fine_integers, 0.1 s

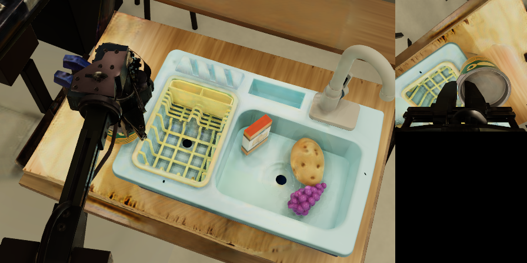R 313 82 139, 0 1 -100, 53 85 1, 10. Camera 20 -152 798, 43 18 -89, 38 -92 0
31293,8234,13895,-8717,-30127,-115,1038

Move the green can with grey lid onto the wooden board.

30776,14034,11369,-9718,-29955,-124,0
